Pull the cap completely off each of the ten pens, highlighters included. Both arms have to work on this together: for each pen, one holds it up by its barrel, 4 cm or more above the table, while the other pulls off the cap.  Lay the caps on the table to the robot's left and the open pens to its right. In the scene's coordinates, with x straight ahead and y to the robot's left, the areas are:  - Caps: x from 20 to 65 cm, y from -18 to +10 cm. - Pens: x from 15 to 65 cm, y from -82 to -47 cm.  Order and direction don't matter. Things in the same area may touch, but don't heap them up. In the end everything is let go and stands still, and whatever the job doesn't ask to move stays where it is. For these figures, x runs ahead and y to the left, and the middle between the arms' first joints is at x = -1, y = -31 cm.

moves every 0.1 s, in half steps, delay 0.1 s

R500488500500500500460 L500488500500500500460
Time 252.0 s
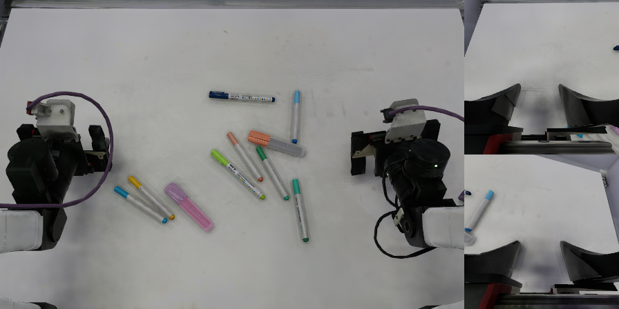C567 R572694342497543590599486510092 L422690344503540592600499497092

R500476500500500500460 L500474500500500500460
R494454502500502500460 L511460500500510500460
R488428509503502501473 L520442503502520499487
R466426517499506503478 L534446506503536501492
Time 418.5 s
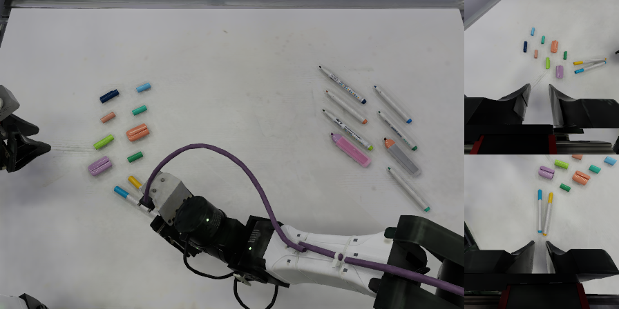C567 R470692300433560544555500583022 L409677339569549553562499421046

R501556497
R496546501
R488542507498498494500
R479538512
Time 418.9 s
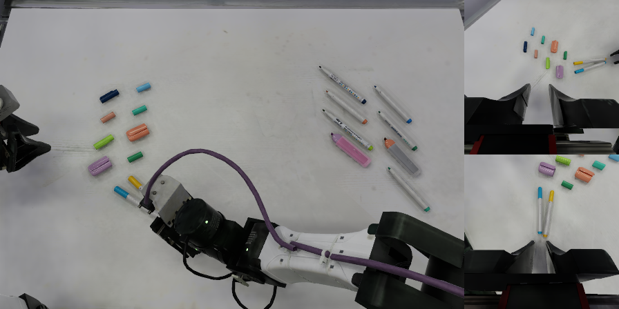C567 R469695300433560544555500583022 L409677339569549553562499421046

R469528518
R467526521
R471530520
R479538517497498493500
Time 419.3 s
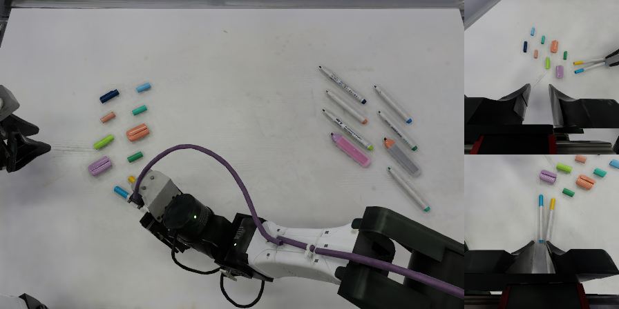C567 R463694303432558545555501583022 L409677339569549553562499421046

R491542510496498491500
R494544507496496489500
R496542506496496489500
R493540509496496489500
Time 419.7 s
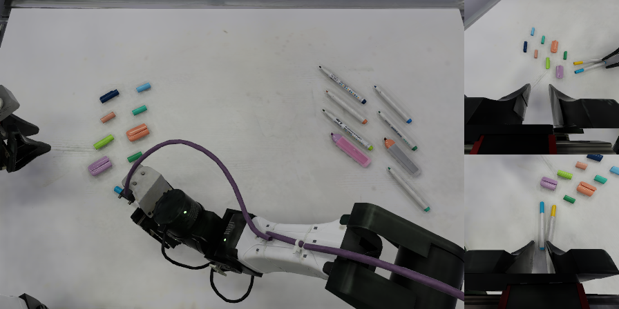C567 R460694304432557545555501583022 L409677339569550553562499421046

R495542508494498490500
R497544508494498490500
R497546508494498490500
R502546506494498490500
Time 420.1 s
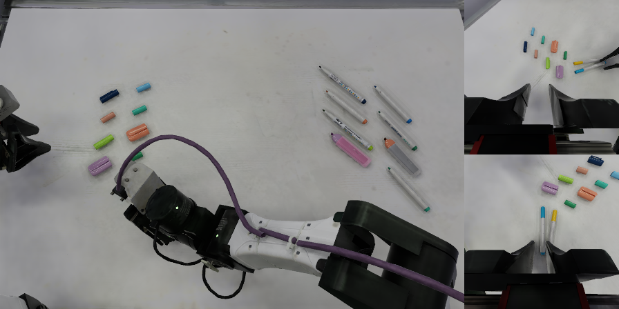C567 R457694306432557545555501583022 L409677339569550553562499421046

R506546504495498491500
R510544503496498491500
R510544503496498491500
R510544503496498491500
R510544503496498491500
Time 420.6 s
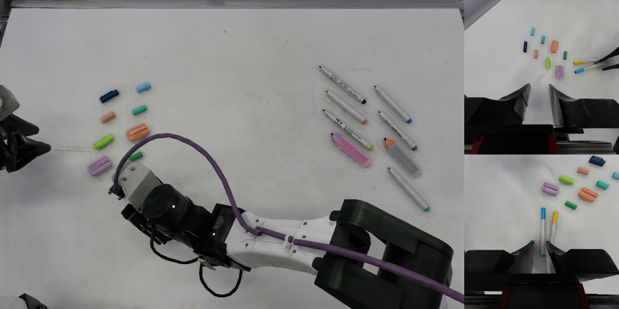C567 R456694306432558544555501584022 L409677339569550553562499421046

R510540503496498491500
R506522504
R503508501
R504508499
